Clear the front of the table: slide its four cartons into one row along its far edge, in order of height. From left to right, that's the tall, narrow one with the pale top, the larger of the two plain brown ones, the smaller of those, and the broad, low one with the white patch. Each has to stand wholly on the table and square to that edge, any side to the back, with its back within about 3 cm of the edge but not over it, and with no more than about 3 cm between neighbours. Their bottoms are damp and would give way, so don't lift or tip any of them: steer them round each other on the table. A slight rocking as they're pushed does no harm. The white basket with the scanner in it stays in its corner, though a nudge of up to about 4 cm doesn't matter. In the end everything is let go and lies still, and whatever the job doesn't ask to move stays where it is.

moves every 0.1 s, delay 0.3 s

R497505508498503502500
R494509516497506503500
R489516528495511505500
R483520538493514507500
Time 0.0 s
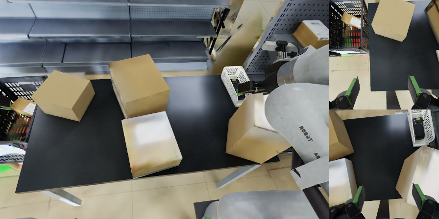C556 R585616347494588548599501510087e588572198 L392620321493589545599500514087e430573176

R479522545491516507500
R478521548490516507500
R477520550490517507500
R477519550491517507500
R477519549491517507500
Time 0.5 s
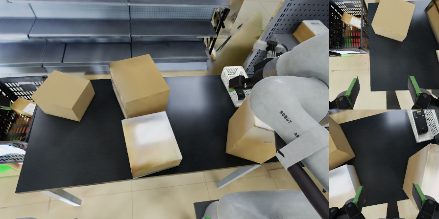C556 R579624357495591541599509493087e586562211 L392620321493589545599500514087e430573176

R477518547492517506500
R476518546492518506500
R475518546492518506500
R474518545492518506500
R473518545492518505500
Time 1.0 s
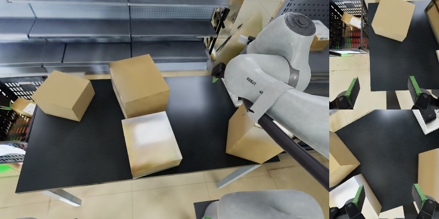C556 R569633371496595532595513472087e582550233 L392620321493589545599500514087e430573176

R472518545493518505500
R470519544493518505500
R470519543493517505500
R470519542492517504500
R470519541492517503500
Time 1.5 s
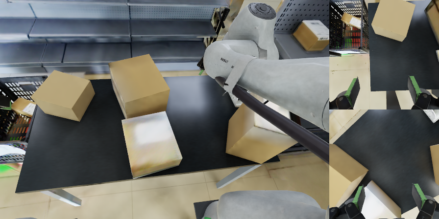C556 R560640382497597525587514453087e578547252 L392620321493589545599500514087e430573176

R470519539492517502500
R471518538492517501500
R471518537491517500500
R469518536491517500500
R467518536492516500500
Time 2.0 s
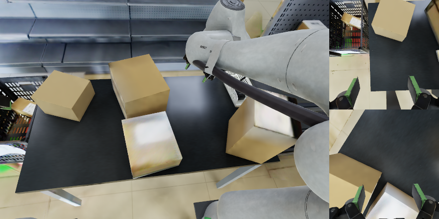C556 R547648394496598517575514435087e576548272 L392620321493589545599500514087e430573176

R465518535492516499500
R465518533492516499500
R474512526494512498500
R477510524495510498500
R481508521496509498500
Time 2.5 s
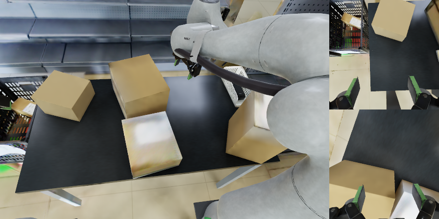C556 R534655404497600508560508420087e574553290 L392620321493589545599500514087e430573176

R483506518496509498500
R485505516497508498500
R487504515497507497500
R490504513497506497500
R492503512498505497500
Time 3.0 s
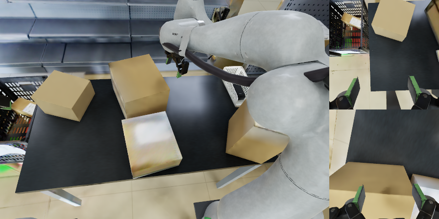C556 R526660409497600503550504414087e571559300 L392620321493589545599500514087e430573176

R493502511498504497500
R494502510498504497500
R495501510498504497500
R496501509498504497500
R498500508499503497500
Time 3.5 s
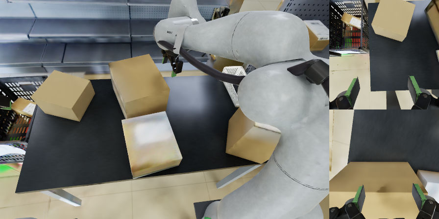C556 R521662412497600501545502411087e569563305 L392620321493589545599500514087e430573176

R500499507499502497500
R501498505500501497500
R502497504500501496500
R502497504500501496500
R502497504500501497500
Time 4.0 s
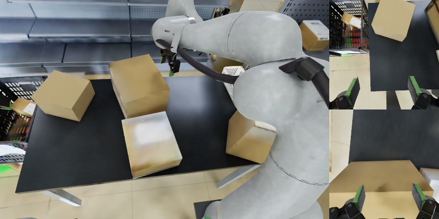C556 R520663413497600500544501410087e569564307 L392620321493589545599500514087e430573176

R501498503
R501499503
R501500502
hold
hold
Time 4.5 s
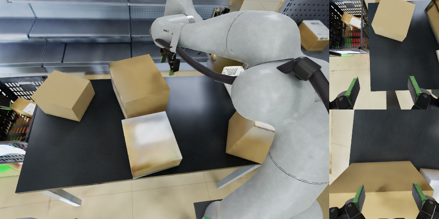C556 R520662414500600500543500410087e568565308 L392620321493589545599500514087e430573176

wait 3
R501510498 L499505509499501500500
R501521498 L499509517498501501500
R501534498 L498516530496502502500
R501544499 L497521541494503502500
R500545499 L498524549493504503500
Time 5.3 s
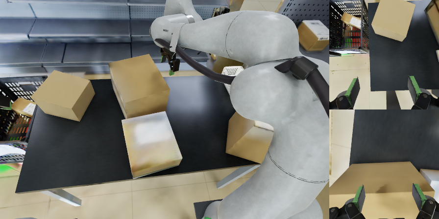C556 R520663414500600499543499410087e568566309 L392621321493589545599500514087e429570179

R500543499 L497523554492505503500
R495531497 L497521556492505503500
R491520495 L497521556492506504500
R486507491502501500500 L497520556492506504500
R482499489 L497520556492506504500
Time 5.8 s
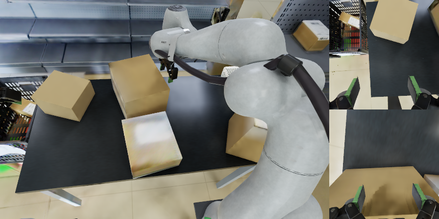C556 R520679414500600498543498410087e566569313 L391629334493591540599502511087e425559193

R477497480502506500500 L497520555493505504500
R474496473502509500500 L497520555493505504500
R468496467502511500500 L498521555493506504500
R463495463502511501500 L498521555494506504500
R459495463502509501500 L499521556494506504500
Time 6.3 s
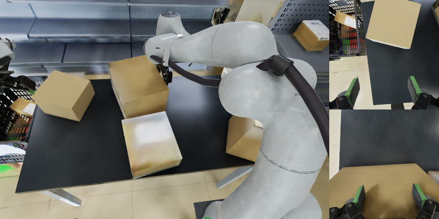C556 R512681410501600498538497407087e563570312 L391638352494595531600505506087e420548219

R457495464502508501500 L499521556494506505500
R459496467502507502500 L500522556494506505500
R461497470502506502500 L501522556494506504500
R468497476502504502500 L502522555494505504500
R474497481502503502500 L501522554493505504500
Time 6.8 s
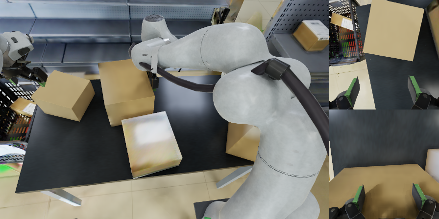C556 R499681401502600498528498404087e559569310 L391646366493596525600507501087e416547239

R499495490 L502521553493505504500
R520493497 L503521553493505503500
R527484498502498502500 L503521554493505503500
R528475495502494503500 L503521553493505503500
R521463487503486504500 L504522553493506504500
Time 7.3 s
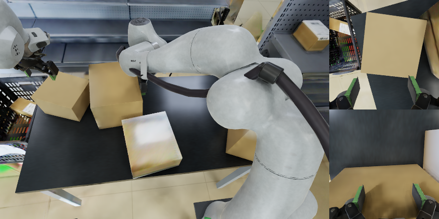C556 R492681397502600499524498403087e556568307 L393655385493598518599509495087e414551262

R516455480504480505500 L504522554493506504500
R506457471503475505500 L505522554493506504500
R498462465502473505500 L506522554493506503500
R489472461500472504500 L506522554494506503500
R483481460499471503500 L506522554494506503500
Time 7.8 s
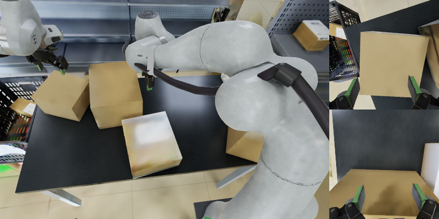C556 R497671398501600503538502408087e559564304 L395663399492599512599509490087e412559279

R479487459498471502500 L505523553494506504500
R478490460498471501500 L506523552494506504500
R479491461498471501500 L504518543496505503500
R480491461498471500500 L502513535497504503500
R481491461498470500500 L499506524498503503500
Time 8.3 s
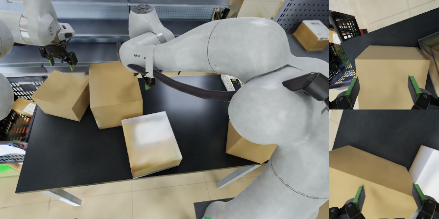C556 R489663388499600504567503426087e561559297 L398671414492600504598509484087e412573295

R482491461499470500500 L497500515499503503500
R483492461499470500500 L496496510499503503500
R484493460499470500500 L497495506500503502500
R485494460499470500500 L497496504500502502500
R486495460500470500500 L497497504500502502500
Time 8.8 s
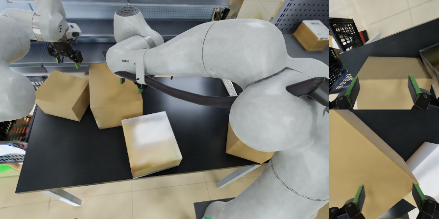C556 R479662378499600502589502454087e559558295 L399676422491600502598509482087e412583304

R487496460500470500500 L498498503
R489496461500471499500 L499499503
R495496470500479499500 L500501502
R498497473501481499500 L500502501
R500498477501482499500
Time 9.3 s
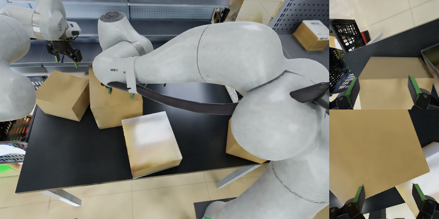C556 R469661365499600499600501490087e557558292 L398674423489599502598511481087e412584304

R501499477501482499500
R502499479501484499500
R503499481501486499500
R504499483501488499500
R505499484501489499500
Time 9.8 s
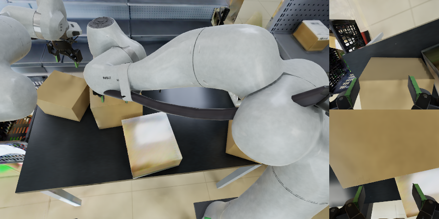C556 R465662359499600499600501509087e556557291 L398675423489599502597511480087e412584304

R505500484501489500500
R505500484501489500500
R505499486501491500500
R506498489501493500500
R507498491502495500500
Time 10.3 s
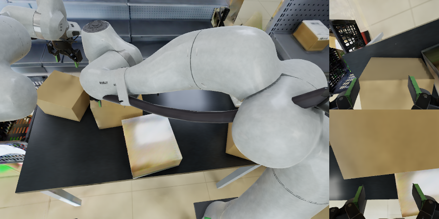C556 R464663355500600498598500519087e556557291 L398675423489599502597511480087e412584304

R508498493502496500500
R509498493502496500500
R509498493502496500500
R508497494502497500500
R506497495
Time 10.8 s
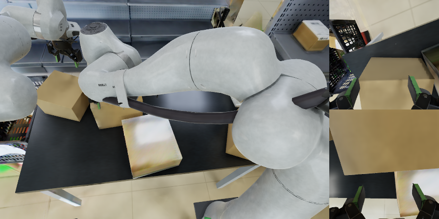C556 R463663354500600498598500522087e556557290 L398675423489599502597511480087e412584304

R504498498
R503500500
R501501502
R499502502
R498501502
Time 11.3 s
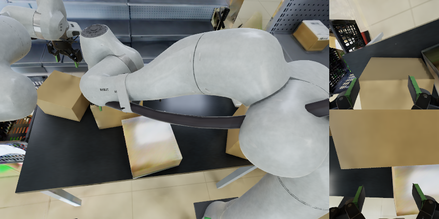C556 R466662352501600501597499525087e557555287 L398675423489599502597511480087e412584304

R497501501
R496501500
R496501500
R496501500
R497501501
R497501501
R492509499
R487517496
R487530496
R489540497
R493545499
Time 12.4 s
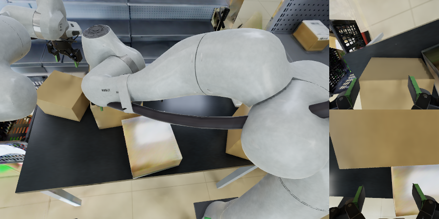C556 R465663352500600501597500525087e557556288 L398675423489599502597511480087e412584304

R497545500
R498536504
R499527508
R498513514
R496504520501502498500
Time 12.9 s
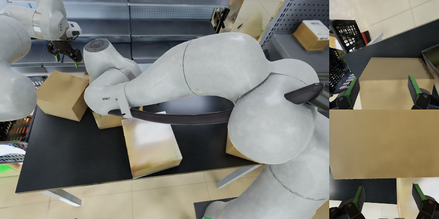C556 R462676351499600498597502526087e555559293 L398675423489599502597511480087e412584304

R488500527501505498500
R483500530501507498500
R484503525501507497500
R485506524501508497500
R487506524501507497500
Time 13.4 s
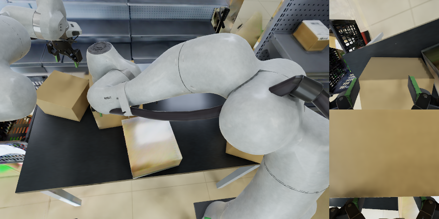C556 R460678358497600499597503523087e552563298 L398675423489599502597511480087e412584304

R490505524501506497500
R492504523501506497500
R494504521501505496500
R495504519501505496500
R496504518502504496500
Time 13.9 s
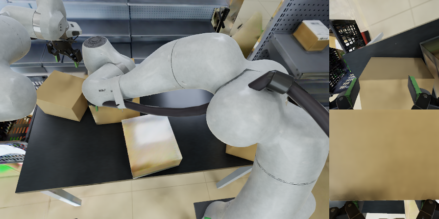C556 R456679362497600498598504518087e549567301 L398675423489599502597511480087e412584304

R497504518502504497500
R497504518502504497500
R499504515502503496500
R499505512502503496500
R500505510501502496500
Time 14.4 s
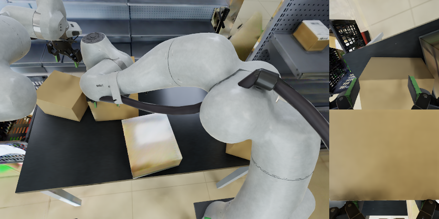C556 R454679366497600498599504515087e548569304 L398675423489599502597511480087e412584304

R500504508502502496500
R501504508502502497500
R501504508502502497500
R501504507501502497500
R500504505
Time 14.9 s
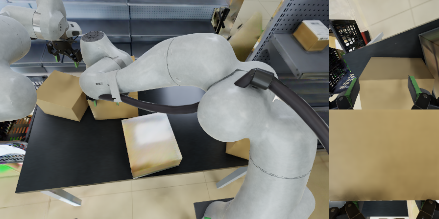C556 R454679368498600498599502515087e547570304 L398675423489599502597511480087e412584304

R500503503
R500503502
R501502501
R501501500
R501501499
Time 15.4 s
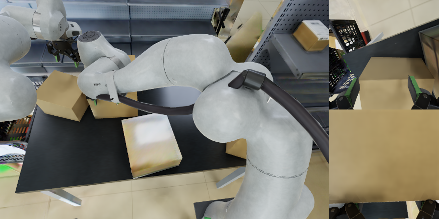C556 R453679369500600499599500513087e545571305 L398675423489599502597511480087e412584304

R501501499
R501501499
R501501499
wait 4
R502498491
R503496484
R504493477500504500500
R505490470500508500500
R507491460500515500500
R508492453500521501500
R510490449501525501500
R512489448501527502500
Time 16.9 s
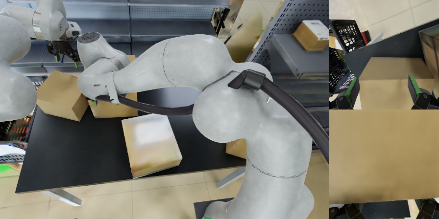C556 R454681365502600499600499503087e546570303 L398675423489599502597511480087e412584304

R514488448500528502500
R516489449500528502500
R518489451500529502500
R518490452501529502500
R519490453501529502500
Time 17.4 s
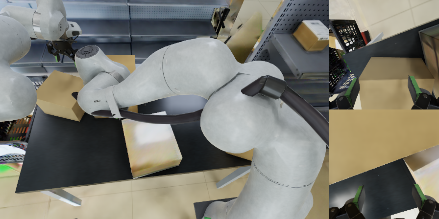C556 R456683353502600499596498474087e547565297 L398675423489599502597511480087e412584304

R519490453501529502500
R520490453501529502500
R520490454501529502500
R521490455501529502500
R522491456501530502500
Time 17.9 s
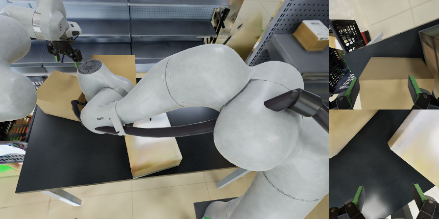C556 R461685339502600499581497442087e550560289 L398675423489599502597511480087e412584304

R522491458501529502500
R521490461501526502500
R519489467501521503500
R517488472501518503500
R515488476501516503500
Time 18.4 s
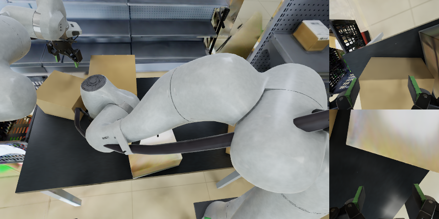C556 R467687327503600498556497417087e552555283 L398675423489599502597511480087e412584304

R514489478501514503500
R512489479501512503500
R511489480501511503500
R510488482501509503500
R510488483500509503500
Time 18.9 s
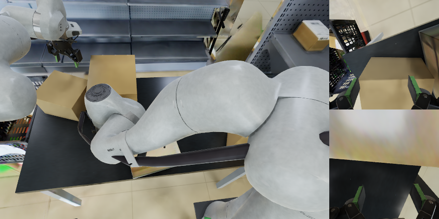C556 R470688321503600499541498409087e555553278 L398675423489599502597511480087e412584304

R510488483500509503500
R509487485501508502500
R508487487501506502500
R507487489501504503500
R507487490501502503500
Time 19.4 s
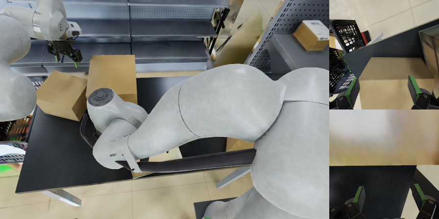C556 R472688318503600498532497405087e556552277 L398675423489599502597511480087e412584304

R507487491501502503500
R506487491501502503500
R505487493501501502500
R504488496
R502490499
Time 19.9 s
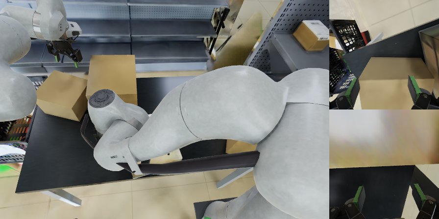C556 R473688316502600498529497404087e557552275 L398675423489599502597511480087e412584304

R500494501
R499498501
R498501501
R498503501
R498503501
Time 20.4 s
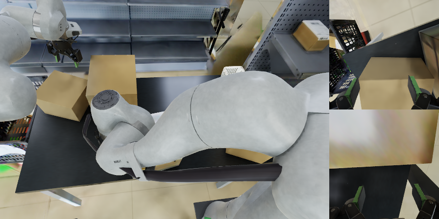C556 R474684315501600499528499404087e560550271 L398675423489599502597511480087e412584304

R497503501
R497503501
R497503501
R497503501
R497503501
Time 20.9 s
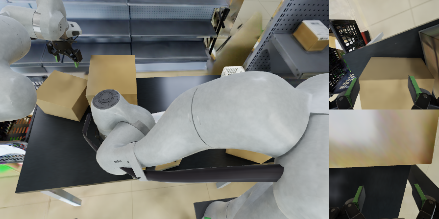C556 R474684316500600499529499404087e560550271 L398675423489599502597511480087e412584304

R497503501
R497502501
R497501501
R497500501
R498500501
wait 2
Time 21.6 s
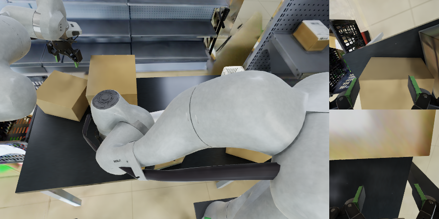C556 R474685316501600499529498404087e559550272 L398675423489599502597511480087e412584304

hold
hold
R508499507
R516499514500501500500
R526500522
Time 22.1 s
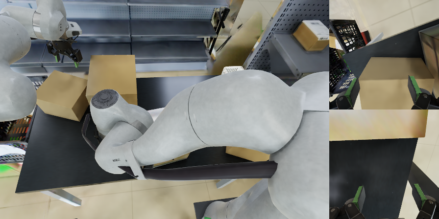C556 R473685316500600498530498404087e559551273 L398675423489599502597511480087e412584304

R534499527
R533503522501502500500
R528507515
R519518505
R512529500
R508539498
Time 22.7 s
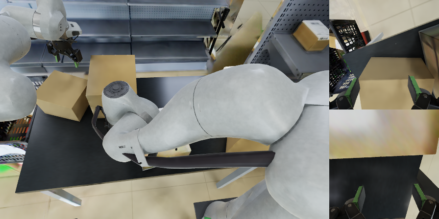C556 R481687326501600498528498404087e559551275 L398675423489599502597511480087e412584304

R506545499
R506543501
R506538502
R511525503
R516513504
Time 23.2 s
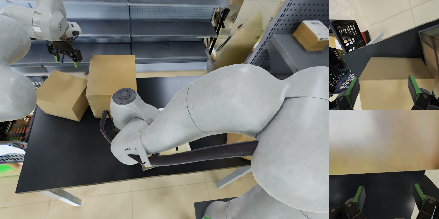C556 R483698325500600497528497404087e557553279 L398675423489599502597511480087e412584304

R523502504502499499500
R530496502503497500500
R540494499503491500500
R550492496503487500500
R557489494503484500500
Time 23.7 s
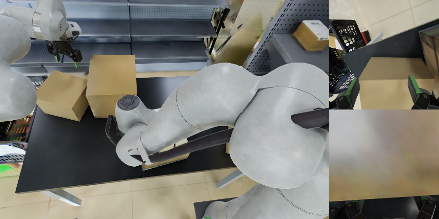C556 R487705327500600496529496404087e554555284 L398675423489599502597511480087e412584304

R562487493503484500500
R563486494503483501500
R563486494503483501500
R562486497503483501500
R562487499503484500500
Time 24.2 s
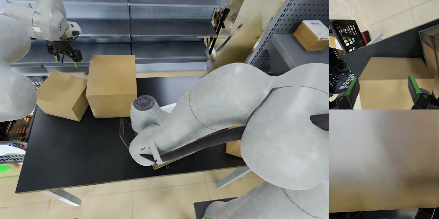C556 R503706328501600496548496412087e560553282 L398675423489599502597511480087e412584304

R561487502503484500500
R560488504503484501500
R558488507503484501500
R557488509503484501500
R556488511504484501500
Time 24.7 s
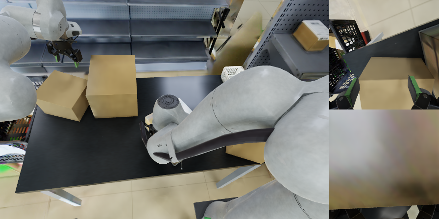C556 R520705330501600496564496423087e566550277 L398675423489599502597511480087e412584304

R554489512503484501500
R553490514503484501500
R551490516503484500500
R550491518503484500500
R548491520503483500500
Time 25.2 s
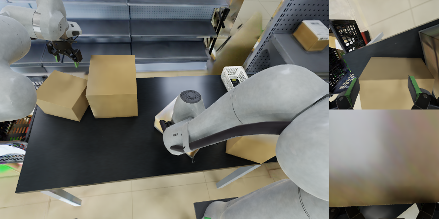C556 R538704337501600496579497439087e571549276 L398675423489599502597511480087e412584304

R546491523503483500500
R545491527503483499500
R543492531503483499500
R541494533502483498500
R539497535501482498500
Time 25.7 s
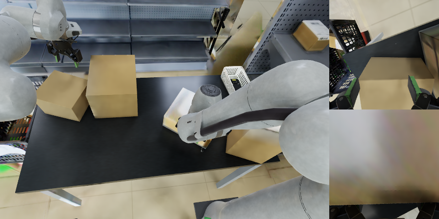C556 R553703345499600498590500456087e575549278 L398675423489599502597511480087e412584304

R538500536500482498500
R536502539499483498500
R534504541499484498500
R532504543499484498500
R530504544499484498500
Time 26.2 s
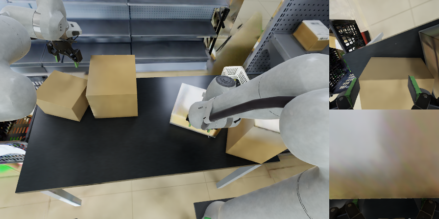C556 R566701358499600500597501476087e577550282 L398675423489599502597511480087e412584304

R528503545499484498500
R526503546499484499500
R522502548499486499500
R518502548499488499500
R511502536499492499500
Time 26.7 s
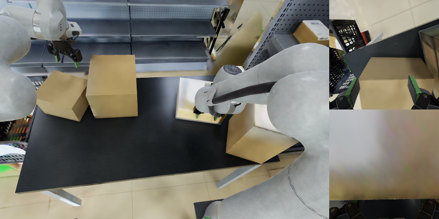C556 R575701374500600500600500495087e578554292 L398675423489599502597511480087e412584304

R508503533499494499500
R506503529499495500500
R506502528499495500500
R505501524499495500500
R504501521499496500500
